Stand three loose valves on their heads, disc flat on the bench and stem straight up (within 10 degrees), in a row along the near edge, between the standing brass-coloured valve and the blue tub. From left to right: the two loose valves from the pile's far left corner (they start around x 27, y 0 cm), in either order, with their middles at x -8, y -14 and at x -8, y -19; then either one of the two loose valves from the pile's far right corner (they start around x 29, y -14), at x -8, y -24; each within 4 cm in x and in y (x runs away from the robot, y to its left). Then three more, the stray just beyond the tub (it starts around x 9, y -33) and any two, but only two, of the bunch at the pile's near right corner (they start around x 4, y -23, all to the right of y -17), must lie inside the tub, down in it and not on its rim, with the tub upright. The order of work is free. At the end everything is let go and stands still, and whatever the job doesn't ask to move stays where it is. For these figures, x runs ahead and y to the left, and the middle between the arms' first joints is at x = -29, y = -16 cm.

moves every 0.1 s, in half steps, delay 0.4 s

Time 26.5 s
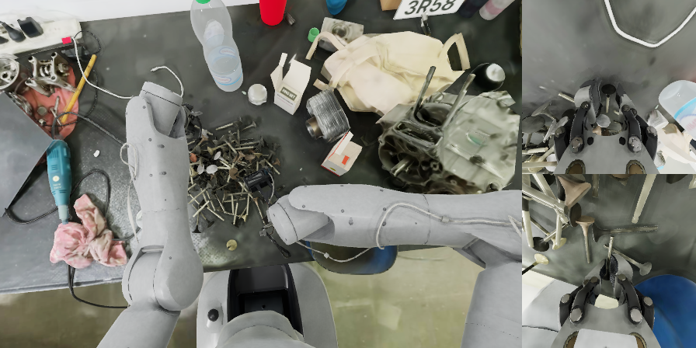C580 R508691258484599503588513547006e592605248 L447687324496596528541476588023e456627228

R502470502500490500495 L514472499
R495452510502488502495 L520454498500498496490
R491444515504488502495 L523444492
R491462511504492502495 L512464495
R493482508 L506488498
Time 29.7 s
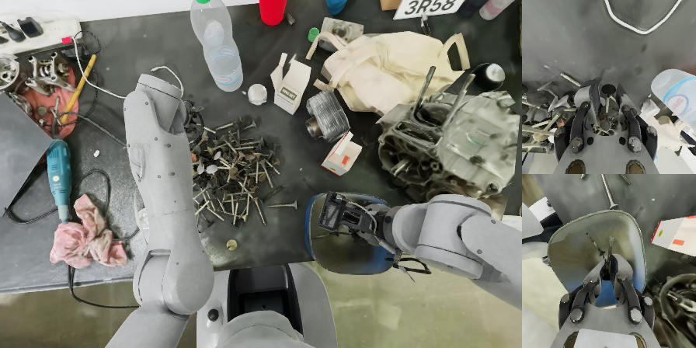C580 R547662254464593508535505594006e630589202 L451678323497596527539476589023e461625228

R499566488
R499554488
R499548492
R500536494
R500524494
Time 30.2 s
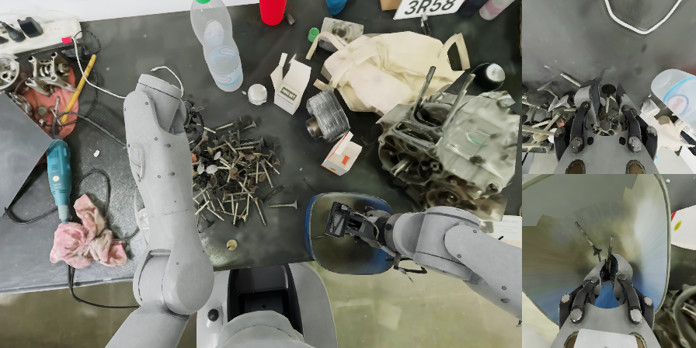C580 R551676253462592510532503595006e631590197 L451678323497596527539476589023e461625228

R502510498500502498514
R502506498500500498513
R502502498500500500510
hold
R502502498
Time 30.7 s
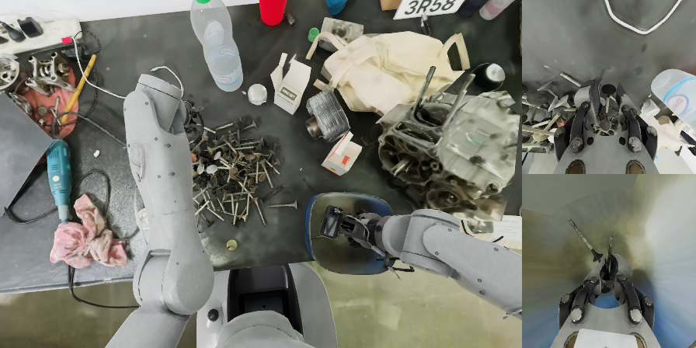C580 R550685251462592509532504595007e630591201 L451678323497596527539476589023e461625228

R502504498
hold
R506454504
R509404509
R506376521
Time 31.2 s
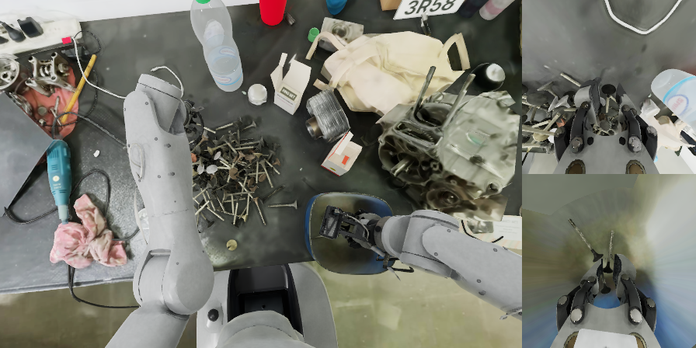C580 R550685251462592509532503595017e630591200 L451678323497596527539476589023e461625228

R508376523
R505422518
R501470514
R500496502
hold
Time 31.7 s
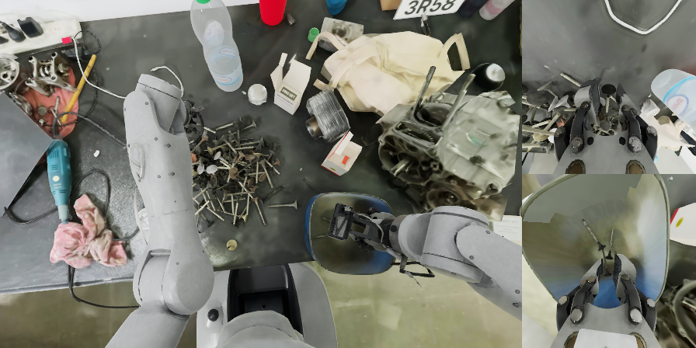C580 R552668251463593507532506595017e631590194 L451678323497596527539476589023e461625228

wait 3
R475492518508498505517 L500494504506504494490
R449486534515494511517 L498488506513510489490
R437484539517492513511 L494486506513510487490
R460492523509496509500 L492492501509506493490
R458494521511496509500 L492492503509506493490
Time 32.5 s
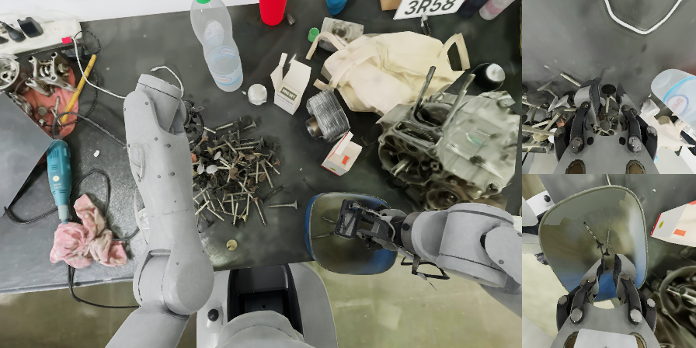C580 R552661253462592510532503595020e632590193 L451678323498596528539475589023e461625227

R446492530517498511500 L496490504513512489490
R435490531517496511500 L490486503515512487490
R457496515510496507500 L490492501509506493490
R455498515511498507491 L490492501507508492490
R442496524515500509491 L494488504511512489490
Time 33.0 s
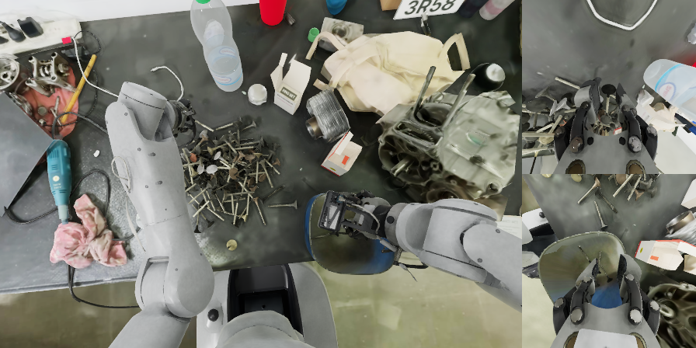C580 R539657262452585521529493595034e631589200 L451675324510592537545463581023e460628225

R428494520517498509493 L486488503513512489490e461524489
R453498510512498505500 L490494501509508493490e459524489
R450500504512496505500 L486496497506510494490
R439498513517500507500 L492490497509514491490
R425498512519498510500 L488486499511514489490
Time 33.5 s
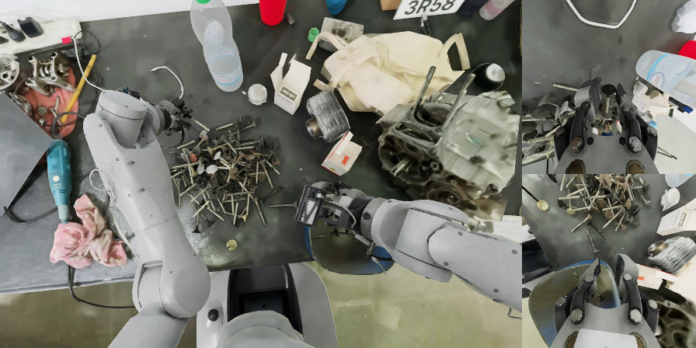C580 R525654270446577533530481593026e628589211 L450671325523586545549450572023e458631224

R448502502512498505500 L490492499507508492490e459516491
R448504502512500505500 L490492493504512494490e446516492
R437500509519502508500 L487494487504520496490
R423502504521500508500 L489492485503520492490
R424504500522500506500 L496490478494520494490
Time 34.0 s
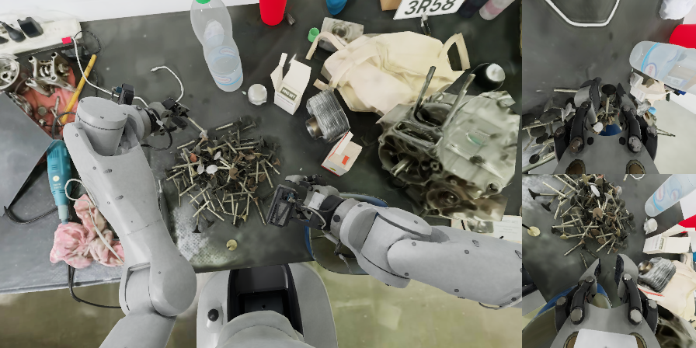C580 R510652275441567545531468589025e621591225 L448668324537579549550439561023e448634222

R422502500524500506500 L498488472486520499490e364494491
R428504498522500506500e434538553 L487506467483520509490
R428506498522500506500e426544548 L497502468483520509490
R426504502526502506500 L507492464479518506490
R436504499522502504500 L500494472481514509490
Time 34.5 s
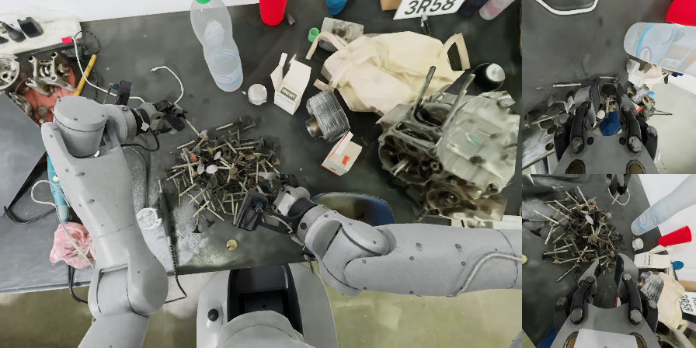C580 R494649279439551561538451579025e608595239 L448664319550577539557437553023e432634222

R434506497522502504500 L504492472481516511490
R428500500528502504500e416558520 L513486467477518508490
R438504495522500502500e440564503 L504488476483514509490
R448510496516504503500 L502490480485512511490
R452504500518504503500 L510488477483512509490
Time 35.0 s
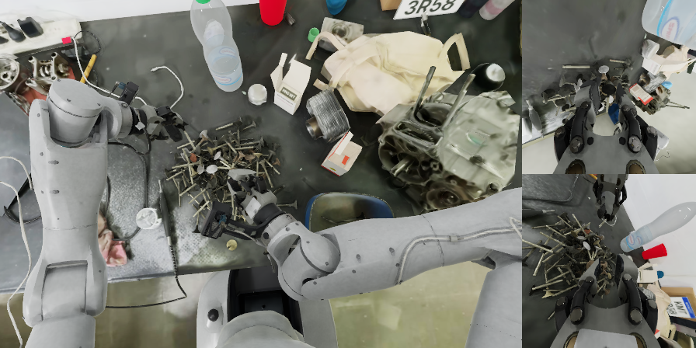C580 R480648281439535571542438566025e592602249 L450663312551583521566446552023e412626223

R450504496518502501500e450548492 L508486481485512507490
R462506497514502501500e471556482 L501490488489508507490
R482510497 L501490488489506507490
R494508498 L505488488492506505490
Re514532479 L501490492494506504490
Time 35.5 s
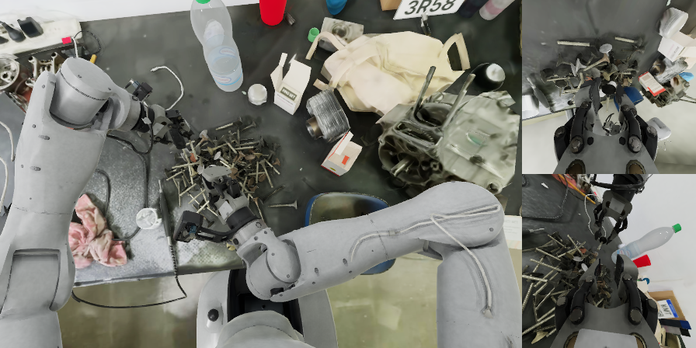C580 R467646283441517579546427550025e576612252 L455660306549587500575458550023e405612230

Re518540473 L500492494494506504490
R506508500 L500494494494504504490
R504506500 L504492494494504504490
Re512528479 L502494494494504504490
Re514536473 L502492496496504504490
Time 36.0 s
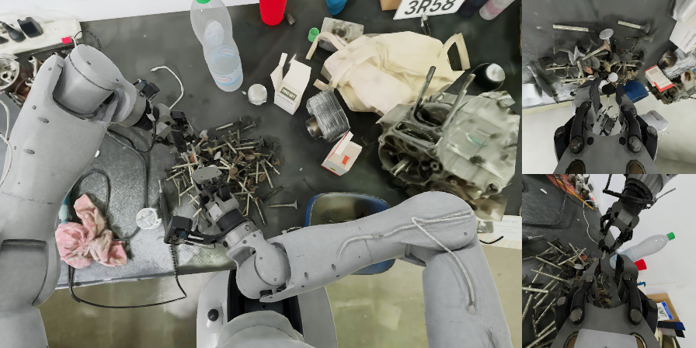C580 R463646282441513580546424547025e574620249 L457657302545589490580464548023e405602234

R502504500 L500494498
hold
hold
hold
hold
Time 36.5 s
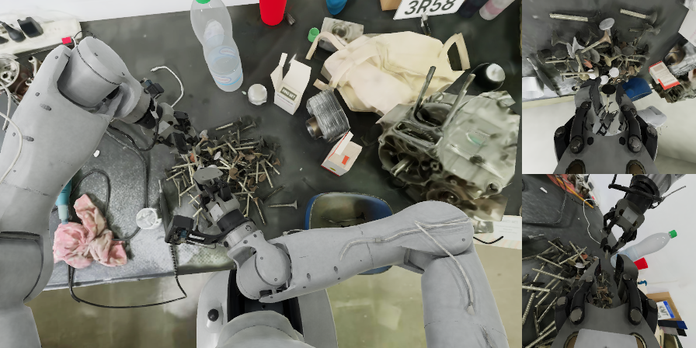C580 R463647282441514580547425547025e576626245 L458656301543589484583469546023e407596237

hold
hold
hold
hold
R491508515494502498500
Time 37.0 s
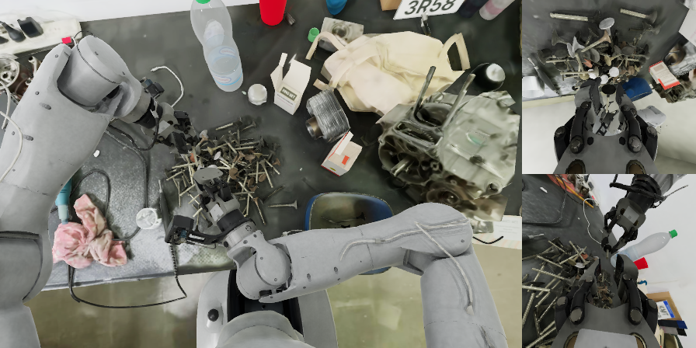C580 R463647282441514580547425547025e575627244 L458655301543589484583469547023e407596237

R482516531489506493500
R479512536492504497500
R481506535e489514493 Le498480504
R492508525e497516490 Le498476504
R497508514 L492502501
R498504504498500500476
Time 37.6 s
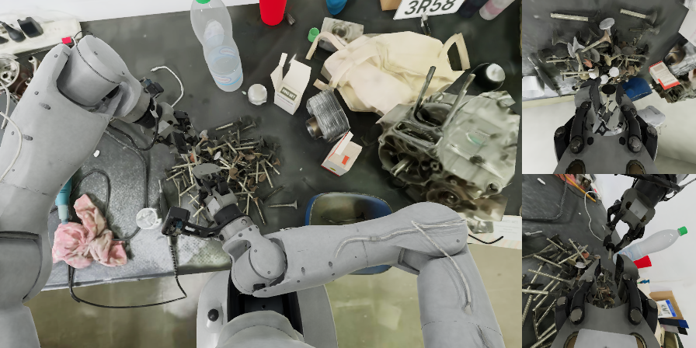C580 R461650287443520580546427550025e574627244 L458655301543589484583469547023e407595237

R498500500500500500476
R498500498500500500487
hold
hold
hold
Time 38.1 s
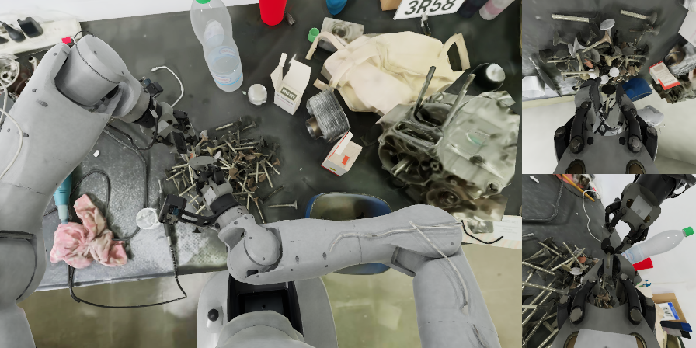C580 R460651290444520580546427550009e573629244 L458655301542589484583469547023e406593237

L500500500500500500522
L500500500500500500522
L500500500500500500519
hold
hold
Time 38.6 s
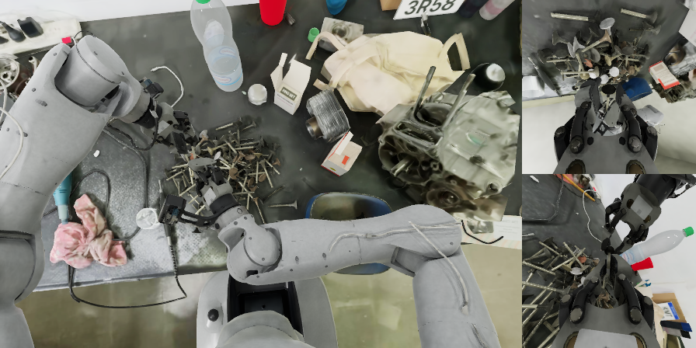C580 R460651290444520580546427550005e572629244 L458655301543589484583469547025e406593237

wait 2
R508488477496500498496 L485478513502504500500
R518476453494498498497 L468456526502506500500
R511478461 L474464524
R519486465485496493496 L487496515508514505484
R529486458471496486497 L498520506514530503484
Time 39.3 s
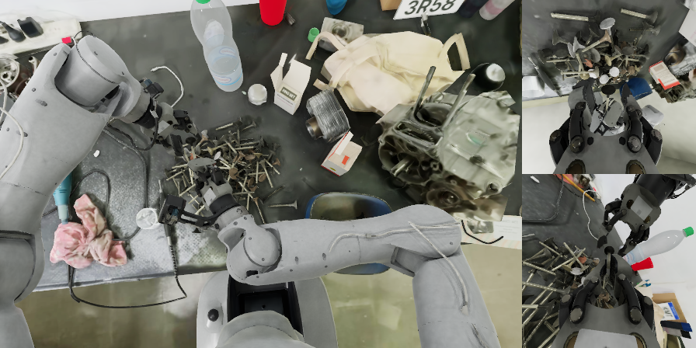C580 R460651289445521581546427551005e573628244 L457654301543589483583469545043e407591238

R532472452469494488497 L500524504514534503489
R532478454469492488496 L498526506514534503500
R534490454469492486497 L500526506514534503500
R534496456469494486497 L500526504514534503500e523492510
R534506454469494486496 L498526506514534505500e521490510
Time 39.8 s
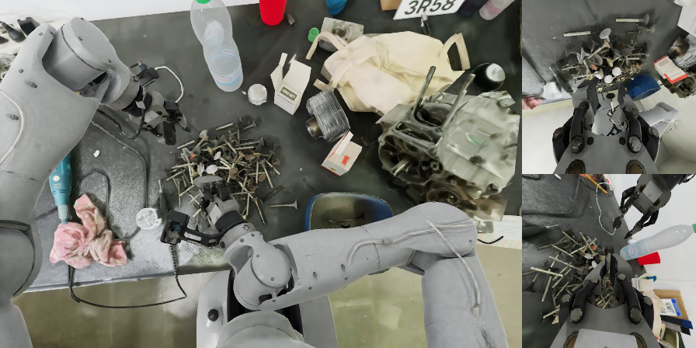C580 R465648278444537574539433563005e577625245 L453652305539591484589466530029e411587240

R532510452469494486497 L491524507513534509500
R534520451469494486497 L495520508514534505500
R532522450469492488497e517472509 L498520506514534505500
R532530446467494485497e517468511 L496522506512534505500
R534530452469494484497 L498522504512536505500
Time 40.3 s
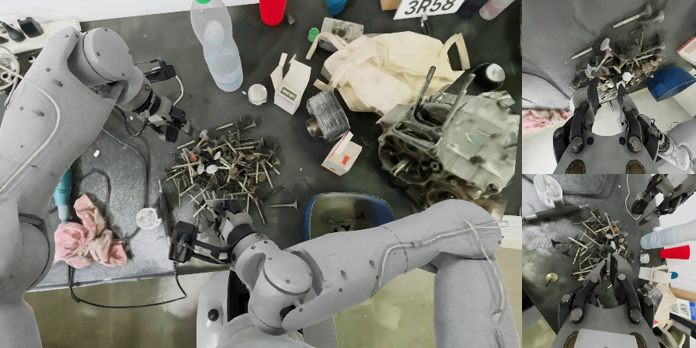C580 R473650264447565554526451583005e582621246 L452658306532594485594467496028e416586242

R520518471483496491497 L500516502508520503500
R520518471483496491497e509474509 L498514502506520504500
R526530452473494488497e509468513 L496518504510528505500e512490505
R520522471483496491497 L500514502506520502500e510488503
R518524469485498491497 L494510500506518506500
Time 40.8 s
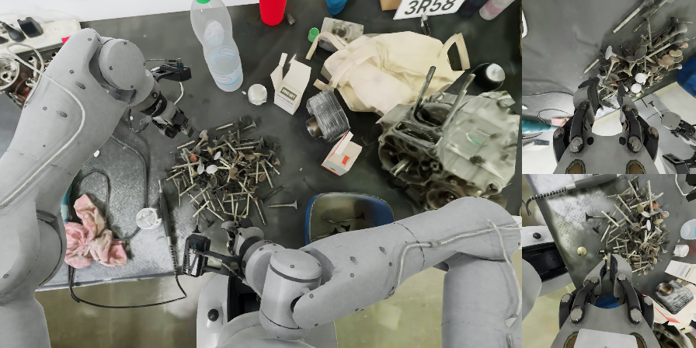C580 R481657251454583530515474595005e585617247 L451662308524596488589473464028e419587243

R520530449479496488497e497484508 L496512504508524505500
R518534445479494488497e497478512 L498512504508524503500
R512542469489496493497 L498514504508522505500
R508550481492498495497 L498514502506524504500
R508552481492498495497e498500500 L500512500506522502500
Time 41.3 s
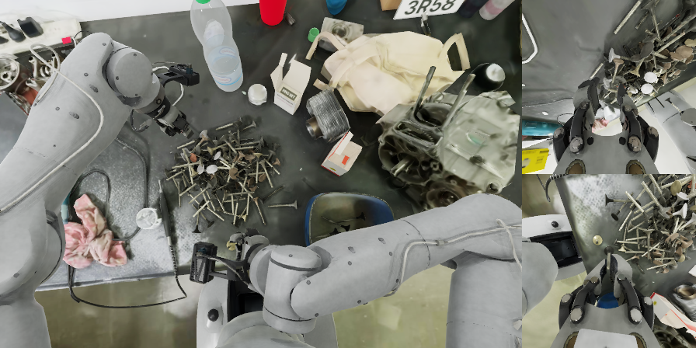C580 R486665238461592510510494599005e586614248 L450666309519598491580479443028e421586244

R505536484494500498497e498490506 L500508502504514502500
R506516496 L496512502506520504500e508492503
R502504500 L496518506510532505500
L496522506510534507500
L498520504508530507500
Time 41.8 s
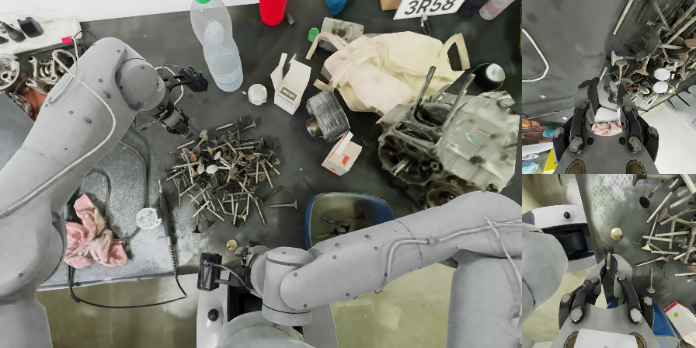C580 R488675232465594502507501600005e586613249 L449669310516599493569484429028e422586244

Re495482510 L502518502506524504500
Re495478510 L502516500504518502500
R502500504 L502514500502516502500
L502514500502516502500
L502516502504516502500
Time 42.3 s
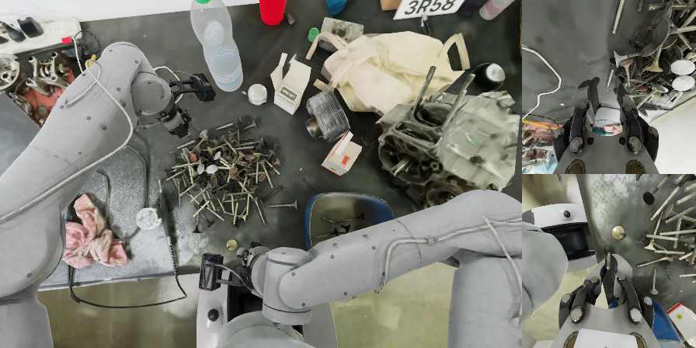C580 R488676231465594502507501600005e586611249 L448672312511599498550493414028e423585244

L500514502504514502500
L502510498502508502500
Re496488506 L502506496
Re496488506 L502502498
hold
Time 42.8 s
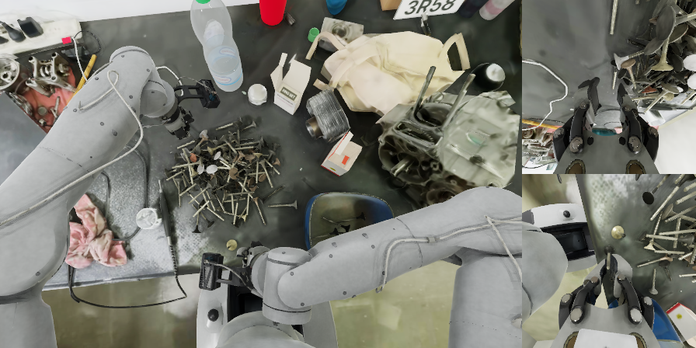C580 R488676232465594502507501600005e585609250 L448675313509600500537497407028e424586245

hold
hold
hold
R500504500 L498520496
R500510500 L497538492
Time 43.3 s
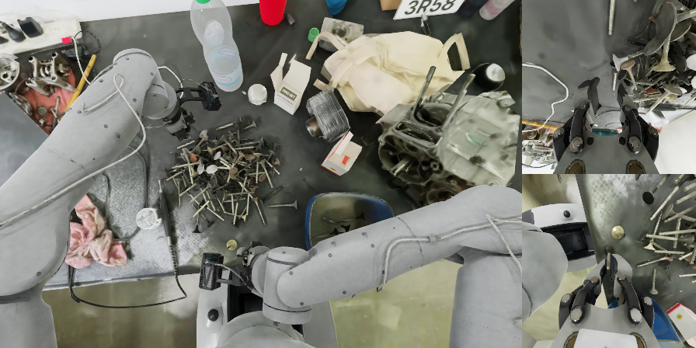C580 R488676232465594502507501600005e585608251 L448676313509600500535497406028e424587244

R500510500 L497550486
R500510498 L499550488498498500500
R500506498 L499538492
R500504496 L500528496
L502516500
L502512498
R500502498500498500521 L495506512506500500500
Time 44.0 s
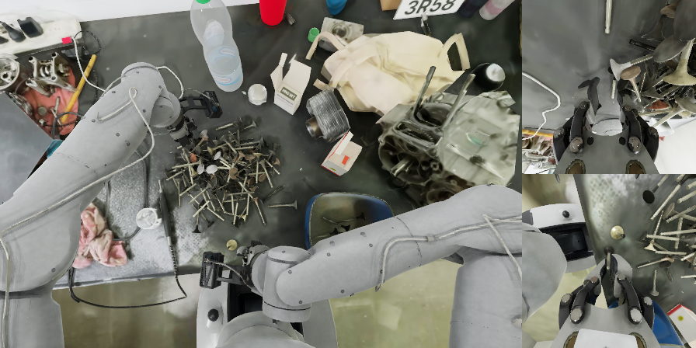C580 R488678232465594502508501600005e585608251 L447686311508600500536497407028e425591244

R500502498500498500521 L488502527512500503500
R500488498500500500516 L484502531513500507500
R500476500 L483502533513498507500
R498450502 L492500521510500503500
R498434504e495458514 L495502510
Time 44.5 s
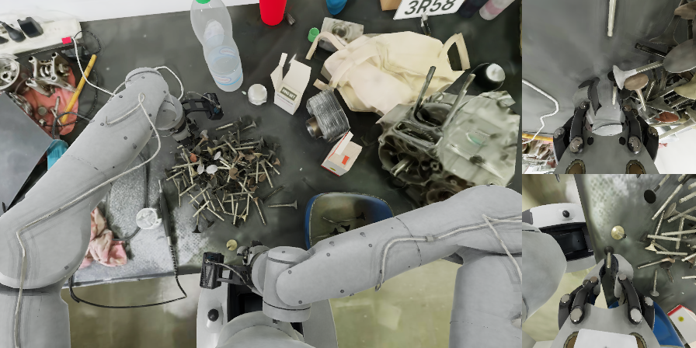C580 R488678232465594502507501600015e585608251 L447688313508600503536500407028e426593244

R496444506e495456514
R497472508 L498484500502500498514
R500490504 L500470496500500496514
R500496502 L500470498500500496510
L504480500501500484500e465494491
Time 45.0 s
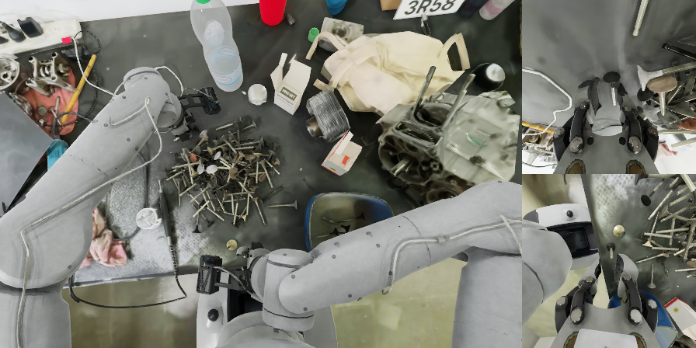C580 R488669231465594501508502600024e585604252 L445688318505599511536509407028e426592244

Re496484506 L508484499502500472500e451502486
Re496482506 L504484500505498466491
L506484498505500466491
L504486496502500470493
L502488498502500474500
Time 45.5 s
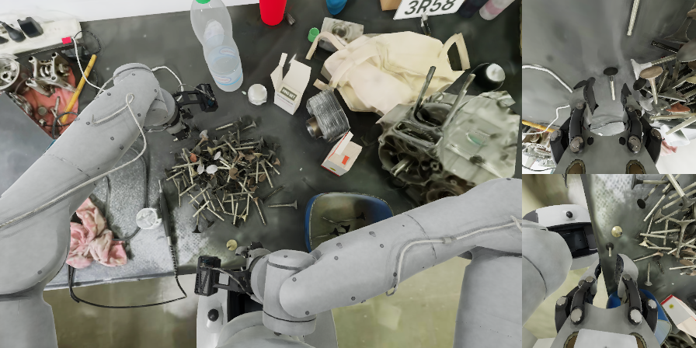C580 R488667231465594502507501600024e584601253 L445683318512599512536507407041e421589243

L504490498502500480500
L500490500502500480500
L502488500502500478500
L500490502502498478500
Re496488504 L500494502501500488500
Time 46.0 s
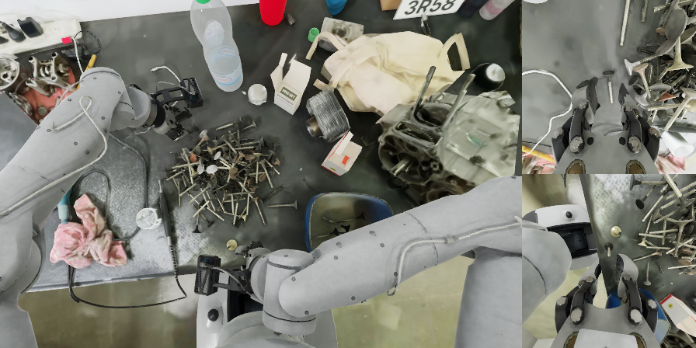C580 R488667232465594502507501600024e584599253 L446679317538592514536500407033e411590240

Re496490504
hold
hold
hold
hold
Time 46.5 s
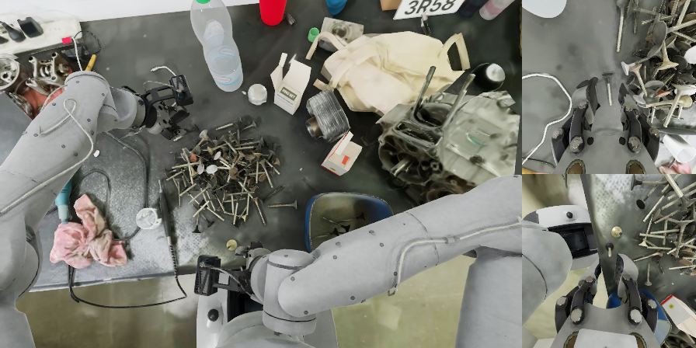C580 R488667232465594502507501600024e584598254 L447677317550585515536496407033e408592238

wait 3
L508516503500494502500
L515532507500488504500
L524542504498488504500
L524542504496488504500
L514532503498492504500
L510524503
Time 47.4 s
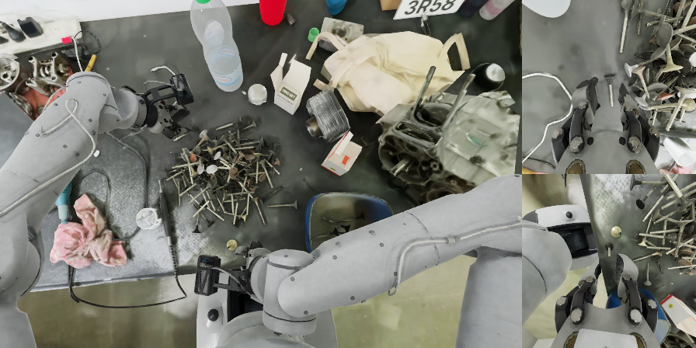C580 R488667232465594502507501600024e584598254 L448680319549585518540497408033e410593239

L504514502
L504510500
L500506500500500500468
L500502500500500500468
L498502500500500500478
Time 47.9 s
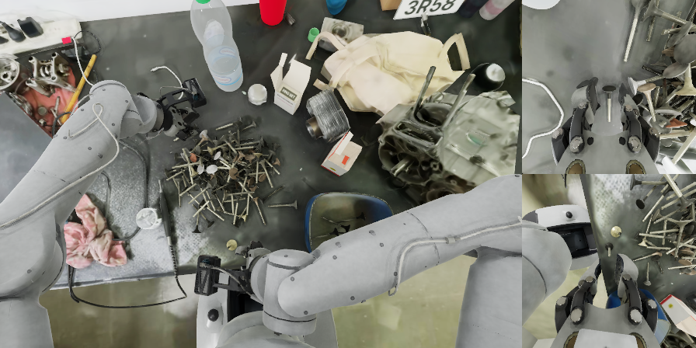C580 R488667232465594502507501600024e584598254 L452687320546587519545496411033e414597240

L498502498500500500478
L498502500500500500478
L501488492498500502490
L505474486
L509454489
L511442491500498500490
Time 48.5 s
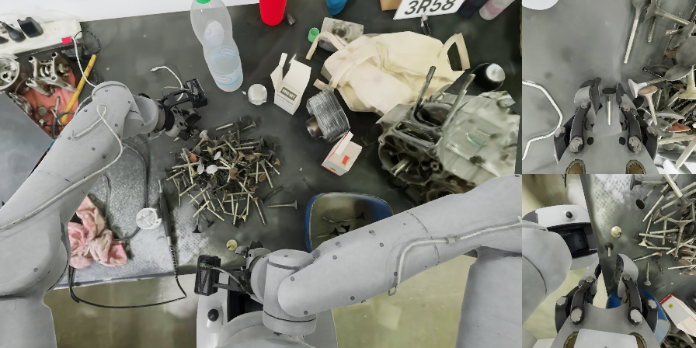C580 R488667232465594502507501600024e584598254 L452687320546586520545496411023e414597240

L506460496
L504482500
hold
hold
R492496529514496497500 L502482496494488504490
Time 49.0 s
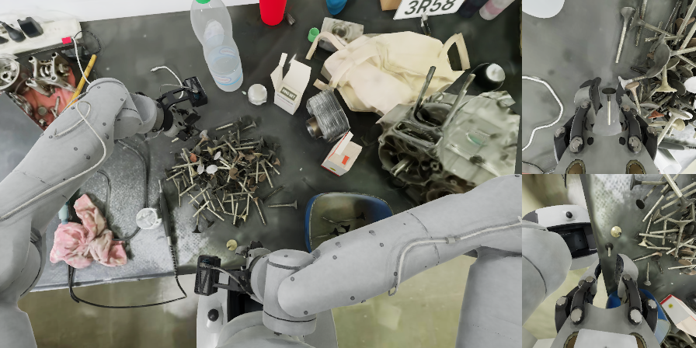C580 R488667232465594502507501600024e583597254 L454679317545587519546496411024e409591239

R485490559527492494500 L507468492489476509490
R486490553522494496500 L512466495491482507490
R484490553524494496500 L515470491489482507490
R483490563533490493500 L515472489485472509490
R486492545522492496500 L519476491492484505490
R487492543525494494500 L521482488492484505490
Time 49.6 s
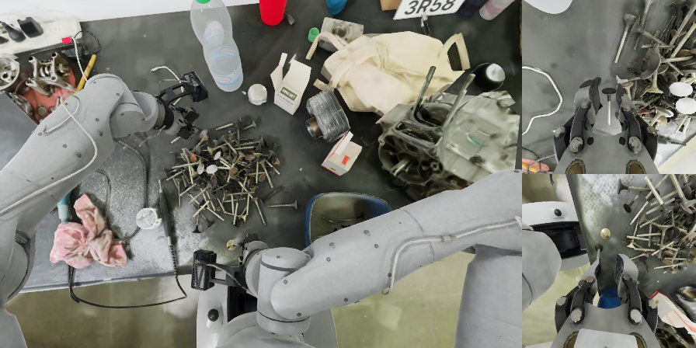C580 R486665240467593512504488599024e580594256 L455675316539590519556493418023e408588239

R483490559533494493500e453450508 L520486481485472509490
R477486564537490491500e443440508 L532486476483470511490
R479484567539490491500 L534488477483472511490
R479484561539492491500 L534492473481470509490e523506510
R480486557537492489500 L534492475481470509490e525508510
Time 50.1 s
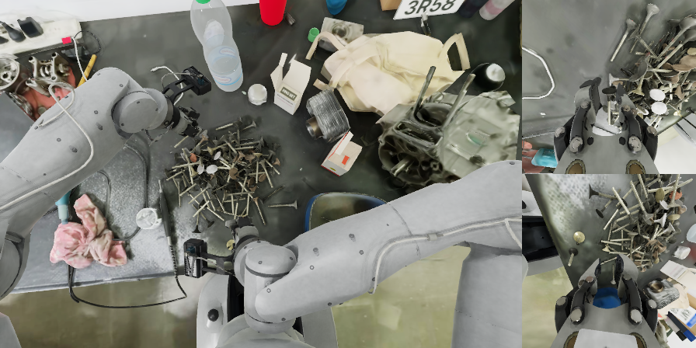C580 R483663252470590531498467595024e573588257 L457671313529594516572490432024e409584239

R478486554537492489500e430450493 L538494473481470509490
R480486551537492489500e431448489 L536494475483470509490
R487488533525494492500 L523494486490484503490
R490490525521494494500 L519490489492486503490
R488490529523496494500 L519490489490480505490
